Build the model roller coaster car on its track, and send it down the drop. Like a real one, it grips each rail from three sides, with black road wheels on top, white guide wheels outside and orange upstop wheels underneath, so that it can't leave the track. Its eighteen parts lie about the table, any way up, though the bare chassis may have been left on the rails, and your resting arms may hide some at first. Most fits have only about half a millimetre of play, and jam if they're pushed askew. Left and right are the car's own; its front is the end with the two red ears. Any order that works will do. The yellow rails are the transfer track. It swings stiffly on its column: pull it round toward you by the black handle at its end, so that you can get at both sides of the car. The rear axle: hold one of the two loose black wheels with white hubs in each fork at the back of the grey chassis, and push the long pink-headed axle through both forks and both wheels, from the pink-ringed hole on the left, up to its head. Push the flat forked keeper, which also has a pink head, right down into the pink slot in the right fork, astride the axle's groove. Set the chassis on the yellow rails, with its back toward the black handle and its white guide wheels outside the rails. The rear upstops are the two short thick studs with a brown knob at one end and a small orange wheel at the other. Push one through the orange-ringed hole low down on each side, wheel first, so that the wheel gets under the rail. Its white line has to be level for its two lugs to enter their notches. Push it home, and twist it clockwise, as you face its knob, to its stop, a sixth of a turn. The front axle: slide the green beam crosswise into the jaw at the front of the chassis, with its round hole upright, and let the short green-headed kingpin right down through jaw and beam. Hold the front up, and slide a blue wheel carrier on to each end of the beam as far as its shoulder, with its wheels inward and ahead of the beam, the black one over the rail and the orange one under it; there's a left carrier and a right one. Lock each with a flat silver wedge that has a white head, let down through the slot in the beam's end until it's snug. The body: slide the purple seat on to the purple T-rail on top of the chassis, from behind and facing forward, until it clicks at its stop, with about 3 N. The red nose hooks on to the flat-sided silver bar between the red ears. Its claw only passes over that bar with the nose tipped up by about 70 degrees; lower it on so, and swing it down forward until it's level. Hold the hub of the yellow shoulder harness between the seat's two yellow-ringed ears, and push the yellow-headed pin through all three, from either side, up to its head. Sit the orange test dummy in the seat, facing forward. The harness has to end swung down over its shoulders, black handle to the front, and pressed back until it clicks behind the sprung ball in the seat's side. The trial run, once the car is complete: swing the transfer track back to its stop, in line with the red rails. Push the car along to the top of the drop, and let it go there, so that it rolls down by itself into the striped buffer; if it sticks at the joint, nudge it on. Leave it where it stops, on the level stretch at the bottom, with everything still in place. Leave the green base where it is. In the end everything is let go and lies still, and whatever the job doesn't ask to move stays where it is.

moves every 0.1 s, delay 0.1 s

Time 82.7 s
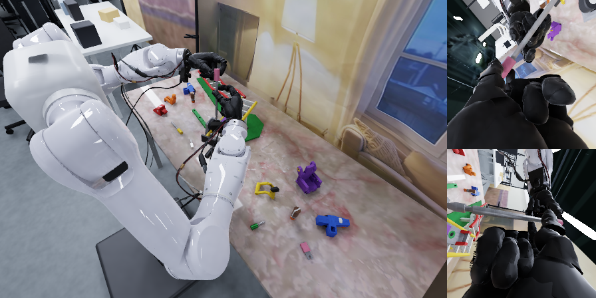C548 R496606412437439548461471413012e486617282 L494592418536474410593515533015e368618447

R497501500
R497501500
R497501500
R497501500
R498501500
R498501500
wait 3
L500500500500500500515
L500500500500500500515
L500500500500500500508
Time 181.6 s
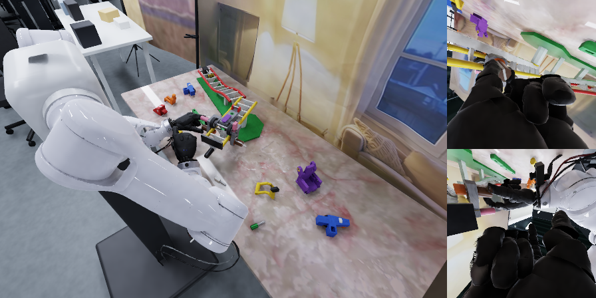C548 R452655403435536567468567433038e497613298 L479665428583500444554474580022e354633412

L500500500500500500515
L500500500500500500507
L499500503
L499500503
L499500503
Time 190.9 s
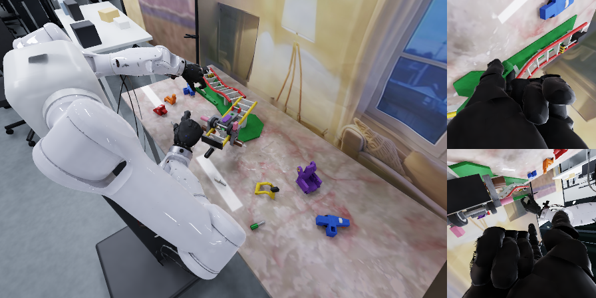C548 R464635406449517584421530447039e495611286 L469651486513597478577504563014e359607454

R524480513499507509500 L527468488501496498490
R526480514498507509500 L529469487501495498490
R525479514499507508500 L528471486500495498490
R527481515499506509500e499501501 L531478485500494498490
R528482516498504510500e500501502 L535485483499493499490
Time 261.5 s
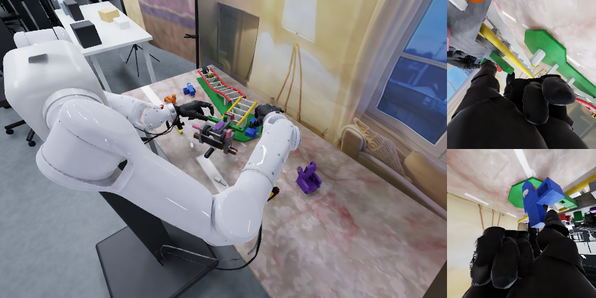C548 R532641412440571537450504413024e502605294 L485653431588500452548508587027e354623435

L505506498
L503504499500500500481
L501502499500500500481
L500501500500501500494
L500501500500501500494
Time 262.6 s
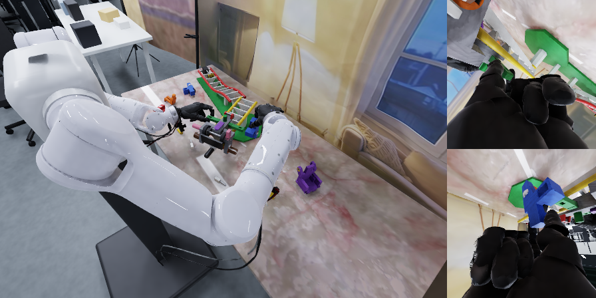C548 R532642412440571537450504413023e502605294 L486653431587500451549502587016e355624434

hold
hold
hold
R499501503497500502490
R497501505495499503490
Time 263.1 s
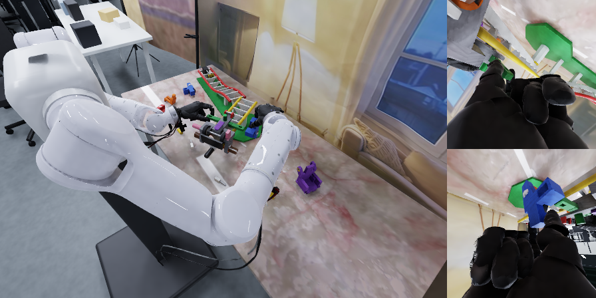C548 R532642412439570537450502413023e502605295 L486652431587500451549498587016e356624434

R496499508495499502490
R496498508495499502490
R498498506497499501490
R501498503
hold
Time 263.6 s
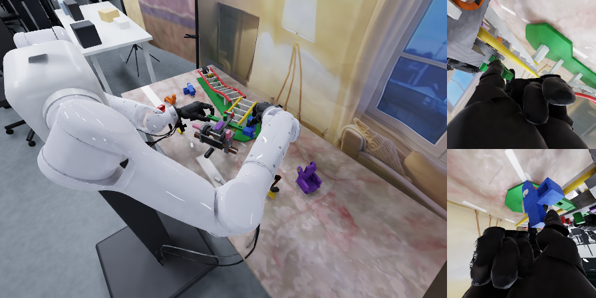C548 R530642414436571530451494413023e504604299 L486652431587500451549498587016e356624434

R499500501
R497500502
R496500503
R495500503
R494500503
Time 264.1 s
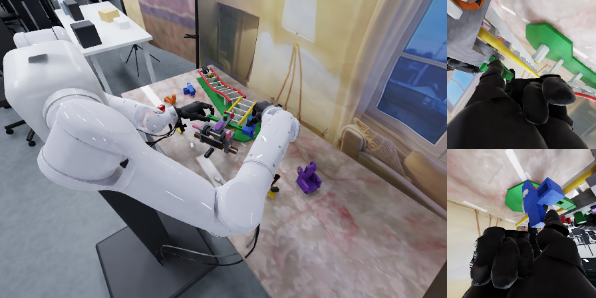C548 R530642415436571531451494413023e504604299 L486652431587500451549498587016e356624434

R492501504
R494501502
R497501501
hold
hold
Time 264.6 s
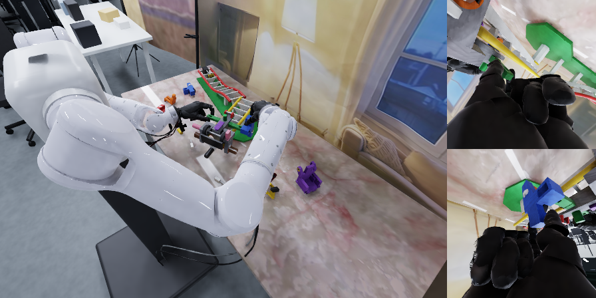C548 R528642416436571531451494413023e503605299 L486652431587500451549498587016e356624434

R497500500503501503490
R495499500505503505490 L500499500
R493499501503502503490
R491499503
R490499505
R490500505
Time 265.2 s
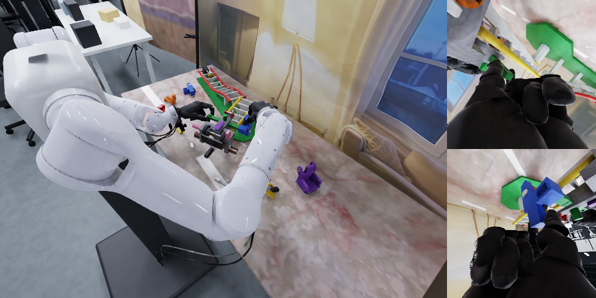C548 R525641417434567535449496414023e502606297 L486652431587500452548498587016e356624434

R492500504
R492500504
R492500504
R492500504
R495500503
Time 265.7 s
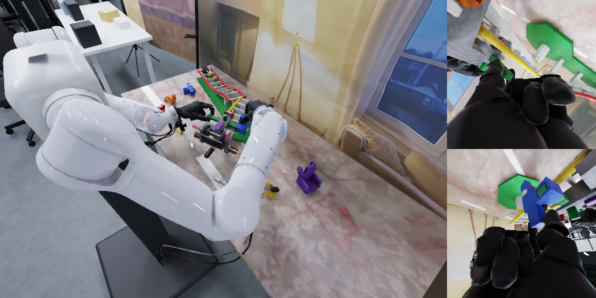C548 R522641418434567535449496414023e502607298 L486651431587500452548498587015e356624434

R497500502
R498500501
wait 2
R497500501501500502490 L500501499
R496500502502500503490
R495500503
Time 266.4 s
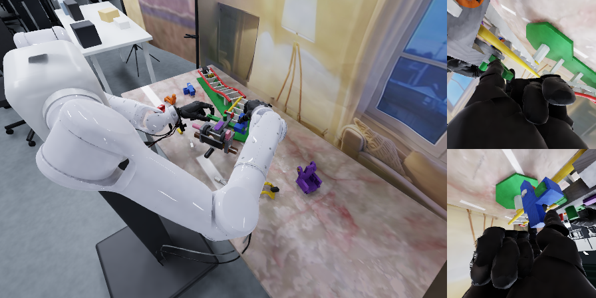C548 R521641419433565536449496414023e501607298 L486652431587500452548498587015e356624434

R494500503
R493499503
R493499504
R493500504
R493500504
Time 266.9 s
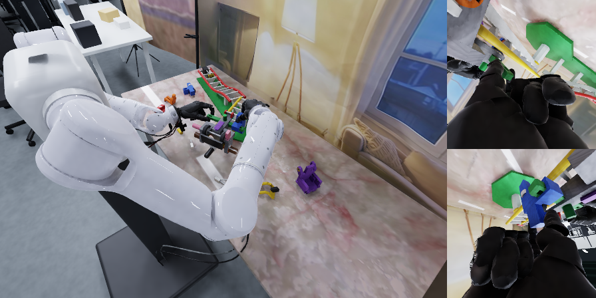C548 R518641421433564536449496414023e501608298 L486652431587500452548498587015e356624434

R496500502
R497500501
R497500501
R497500501
R497500501
R497500501
R497500501
R497500501
R497500501
R497500501
R498500501
R498500501
R498500500
R498500500
R498500500
R498500500
R498500500
R498500500
R498500500500500500515
R498500500500500500515
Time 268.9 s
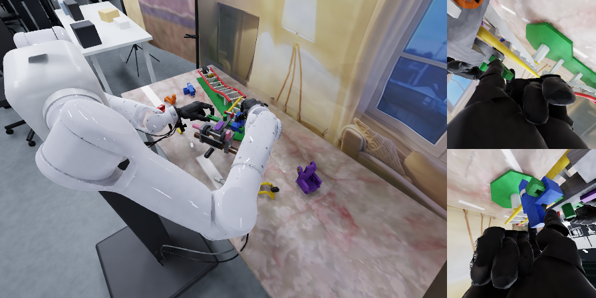C548 R518641421433565537449496414024e501608299 L486652430588500452548498587015e356624434

R498500500500499500508
R505500498
R506500499
R505499499
R504499499
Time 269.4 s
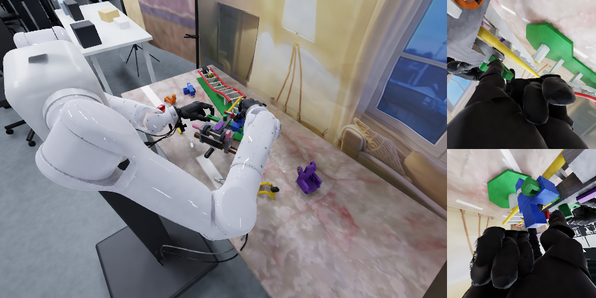C548 R516642421432564536450496413032e501608299 L486652430587500452548498587015e356624434

R505495499
R505490498
R508483497500501500508
R508478496500500500508
R506485498
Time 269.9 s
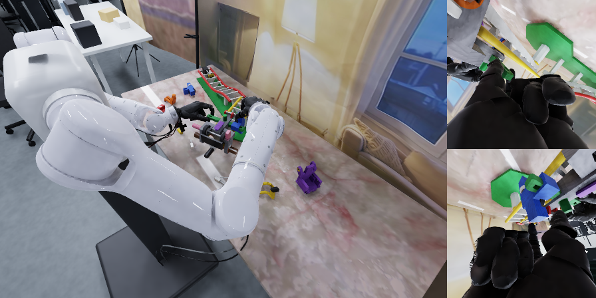C548 R519637420432564536450495414037e502607298 L486652430587500452548498587015e356624434

R502494500
hold
hold
R499487496495504505477 L501500501500502500490
R500473493490508510477 L502500502500504499490
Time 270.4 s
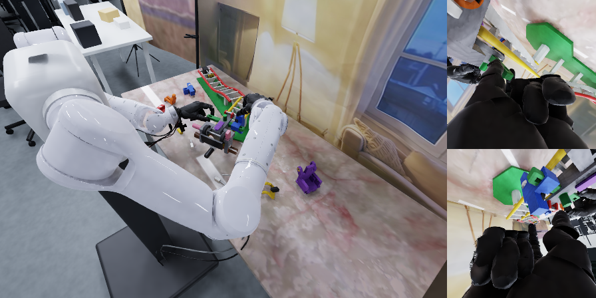C548 R520634419432564536449493415033e503605298 L486652430587500451549498587015e356624434

R504467495490510510482 L501500502
R505471498490510509492
R505479501490509510492
R506482504490509510495
R507488505489510510500
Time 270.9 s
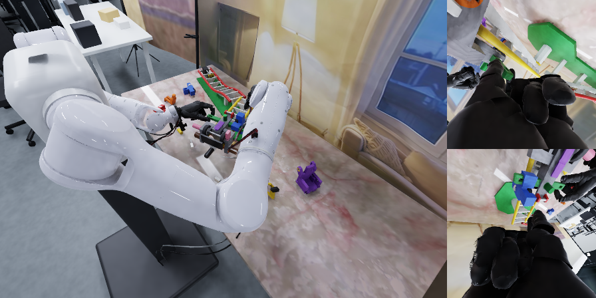C548 R522622417425556536438462431000e506600301 L487652430586499448551497586015e356624435

R508491505489510511500
R507499505489510511500
R508505505489510511500
R506516505488510511500
R507523505488510511500
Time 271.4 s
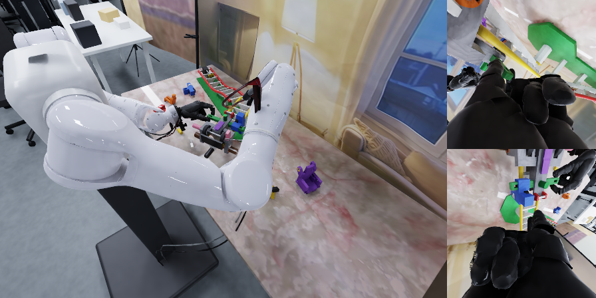C548 R525623419422548539438437454000e508597310 L487652430586499448552497586015e356624435

R507531505488509511500
R508535505489510511500
R505523503493506507500
R503523500493506507500
R503530499490508509500
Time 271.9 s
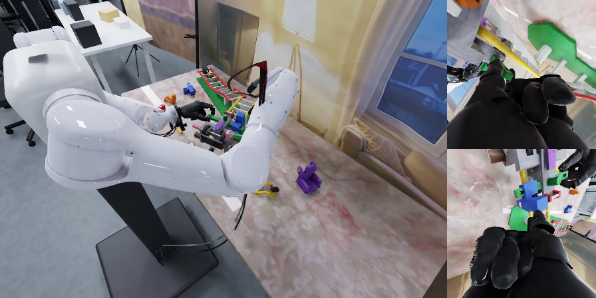C548 R528636421420542543444422472000e508597318 L487652431586499448552497586015e356624435

R501525499492506507500
R500521497494505505500
R500521496494506505500
R498523495493505506500
R498519496494504505500
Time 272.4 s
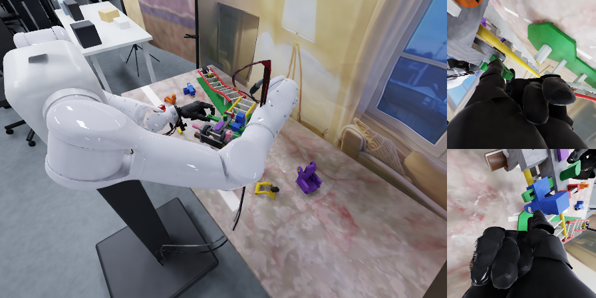C548 R529647420420538547452413488000e507598323 L487652431586499448552497586015e356624435

R499512497497503503500
R496509499498502502500
R494508501498501502500
R493507502498501502500
R493507501
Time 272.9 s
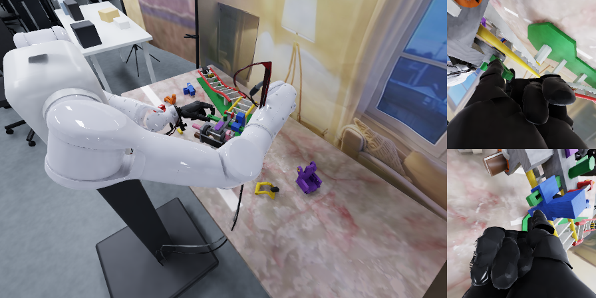C548 R527652419420537548456411495000e506600325 L487652431586499448552497586015e356624435

R494507501498501502500
R493507502
R494506502498501501500
R497504500
R498502500
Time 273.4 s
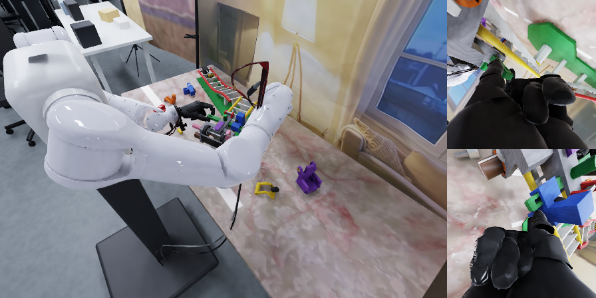C548 R525654420420536548458409498000e505600326 L487652431586499448552497586015e356624435

hold
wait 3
R497501501
R494500503 L501500500499501499490
R493500504
R494501504
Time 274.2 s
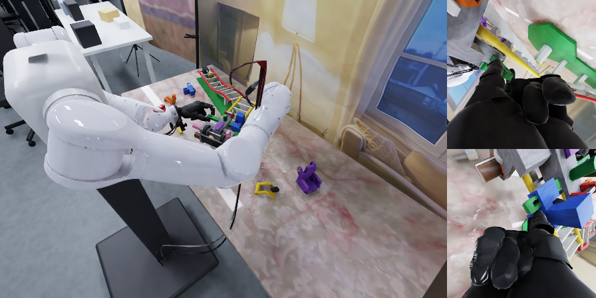C548 R523655420420536548458409499000e505601326 L487652431585498448552498585015e356624435

R496501502
R498500501
R501500499
R504500497
R506500496
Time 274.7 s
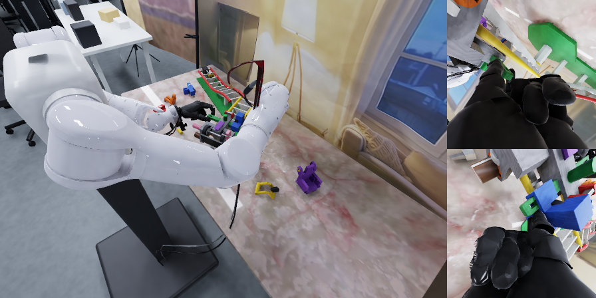C548 R522655421420536548458409498000e504601326 L487652431585498448552498585015e356624435

R506500497
R504500499
R502499500
R501498500
hold
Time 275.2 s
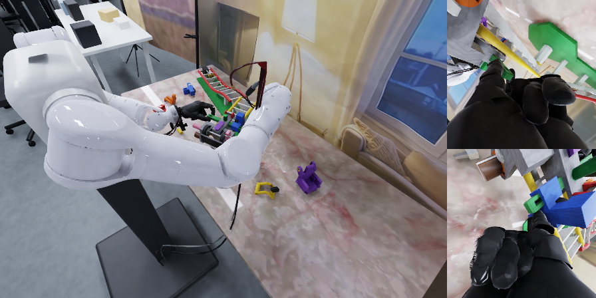C548 R524655420420536548458409499000e505601326 L487652431585498448552498585015e356624435

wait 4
L500500500500500500514
L500500500500500500514
L500500500500500500508
hold
hold
hold
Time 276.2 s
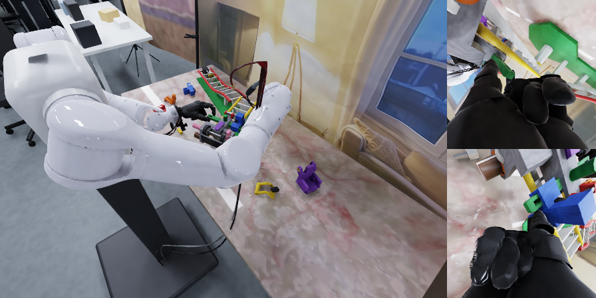C548 R524655420420536548458409498000e505601326 L487651431585498448552498585024e355623436

hold
L494495503500500501505
L489489506500500501505
L483482510501500500506
L480478511
L487486507
L495495501
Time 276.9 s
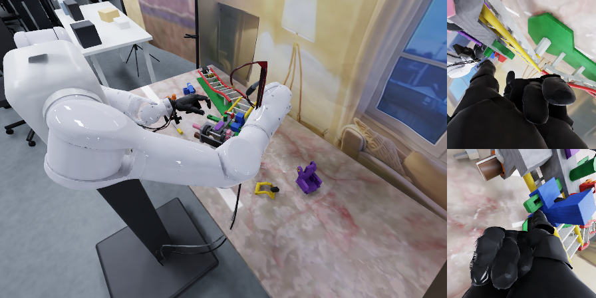C548 R524655420420536548458409498000e505601326 L481644435585498448552497585031e350618440

hold
hold
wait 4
L496504514505501505500
L492508528511503510500
L495504523508502507500
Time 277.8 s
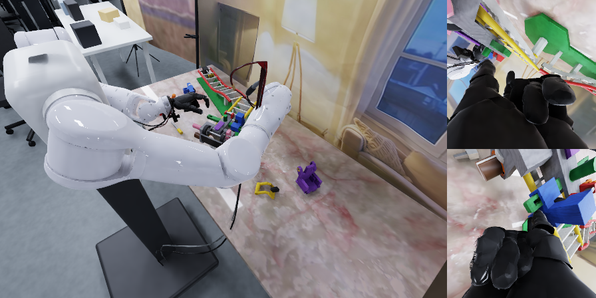C548 R524655420420536548458409498000e505601326 L479645438584505446554496584031e348614442

L495504523509502507500
L492509528511503510500
L494505524509502507500
L494504523509502507500
L492508528511503510500
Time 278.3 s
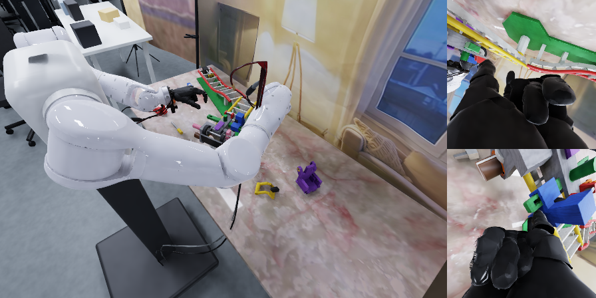C548 R524655420420536548458409498000e505601326 L475649450579527445559491580031e346605449

L495505523508502507500
L495504523508502507500
L492508528511504510500
L494506523509502507500
L494506523509502507500
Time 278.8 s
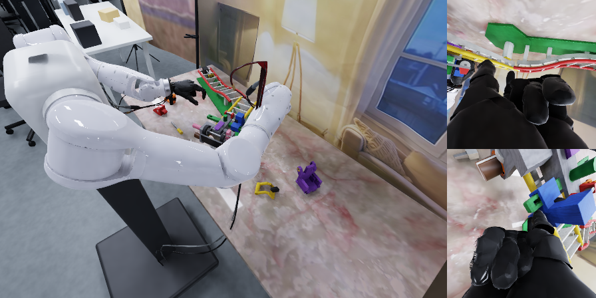C548 R524655420420536548458409498000e505601326 L472651462572546448564487576031e346598454

L491510527511504511500
L493506523508502507500
L494505523508502507505
L491510527511503511505
L494505523508501507500
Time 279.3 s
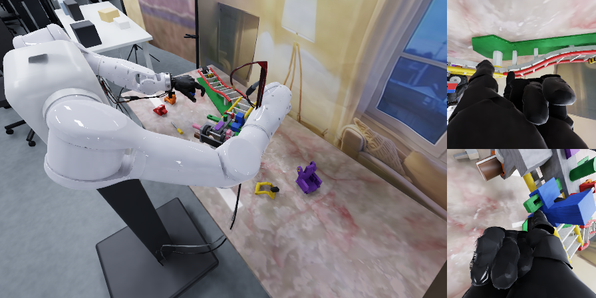C548 R524655420420536548458409498000e505601326 L468655473561564453570485570034e347594456

L494506522508502507500
L491510528511504510500
L494506523507501507500
L494506522508501507500
L491510528511504511500
